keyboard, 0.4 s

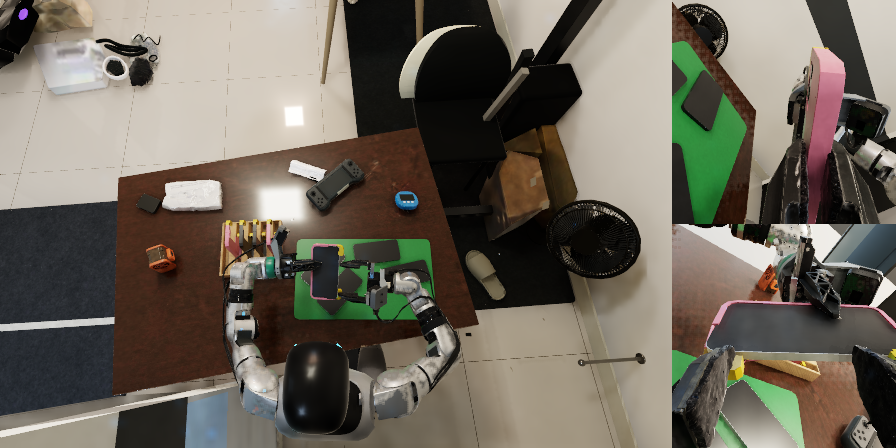R 10 951 196, -100 6 8, 4 -51 86, 74. L -61 940 236, 99 -10 4, -7 -85 -52, 10. Camera 1151, -1 94 35, 100 1 0

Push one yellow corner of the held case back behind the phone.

R> r20 s10 L> x10
